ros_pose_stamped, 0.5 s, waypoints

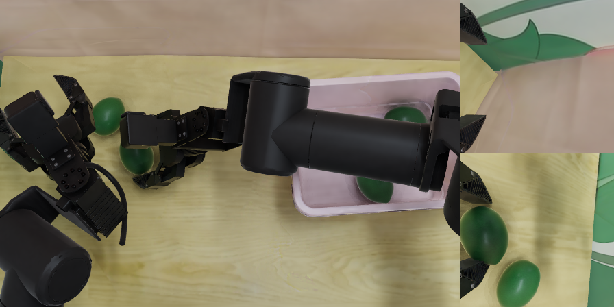R 394 200 26, -1 62 -78, 100 5 2, 71. L 458 336 173, 73 49 -47, 54 -84 -3, 90. Camera 178 50 971, 22 -1 -98, -4 -100 0
right_pose: {position: {x: 0.3940, y: 0.1999, z: 0.0255}, orientation: {x: -0.649, y: -0.685, z: -0.236, w: 0.230}}
right_gripper: {position: 0.0707}
left_pose: {position: {x: 0.4576, y: 0.3365, z: 0.1725}, orientation: {x: -0.824, y: -0.233, z: -0.491, w: 0.160}}
left_gripper: {position: 0.0901}

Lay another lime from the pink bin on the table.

right_pose: {position: {x: 0.3951, y: 0.1990, z: 0.0283}, orientation: {x: -0.649, y: -0.685, z: -0.238, w: 0.230}}
right_gripper: {position: 0.0955}
left_pose: {position: {x: 0.4575, y: 0.3361, z: 0.1733}, orientation: {x: -0.824, y: -0.233, z: -0.492, w: 0.160}}
left_gripper: {position: 0.0907}
